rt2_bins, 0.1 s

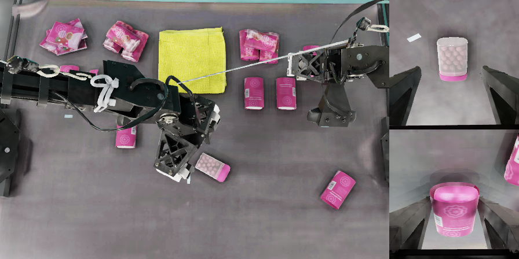R 207 -250 25, 39 2 -92, 0 100 2, 41. L -5 3 62, -12 -22 -97, 89 -46 0, 56. Camera -169 6 806, 28 1 -96, 2 -100 0

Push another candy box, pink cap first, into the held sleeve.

0 128 128 128 128 128 129 133 128 128 128 128 128 128 29
